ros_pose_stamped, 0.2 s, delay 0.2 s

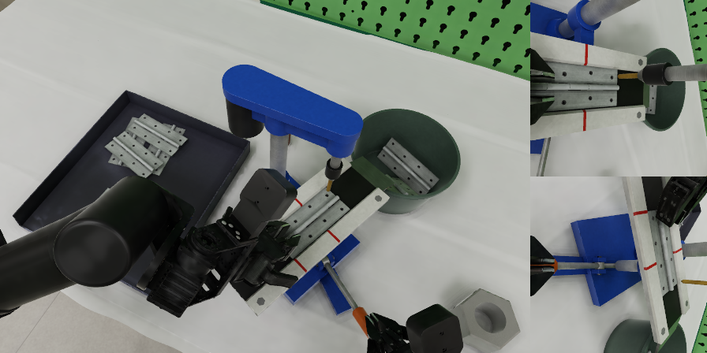R 408 -180 120, 49 59 -64, 77 -64 0, 0. L 456 -10 172, 67 -28 -69, -38 -93 1, 16. Camera 216 -96 772, 46 23 -86, 45 -89 0
right_pose: {position: {x: 0.4084, y: -0.1802, z: 0.1196}, orientation: {x: -0.822, y: -0.383, z: -0.381, w: 0.180}}
right_gripper: {position: 0.0000}
left_pose: {position: {x: 0.4562, y: -0.0096, z: 0.1723}, orientation: {x: 0.903, y: -0.174, z: 0.385, w: 0.079}}
left_gripper: {position: 0.0163}

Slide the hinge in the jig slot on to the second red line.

right_pose: {position: {x: 0.4090, y: -0.1803, z: 0.1200}, orientation: {x: -0.822, y: -0.383, z: -0.382, w: 0.180}}
left_pose: {position: {x: 0.4561, y: -0.0091, z: 0.1698}, orientation: {x: 0.903, y: -0.174, z: 0.385, w: 0.077}}
left_gripper: {position: 0.0000}
